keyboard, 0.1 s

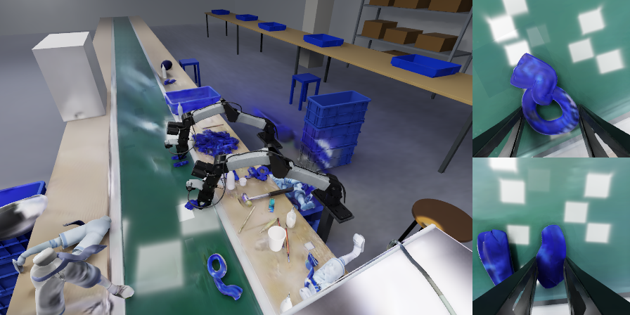R -347 867 1254, -28 96 -9, -29 1 96, 38. L -172 869 872, -40 92 0, 3 1 100, 75. Camera 878, 0 57 82, 100 1 0

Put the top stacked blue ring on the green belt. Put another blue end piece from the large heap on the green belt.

R> x38 L> x40
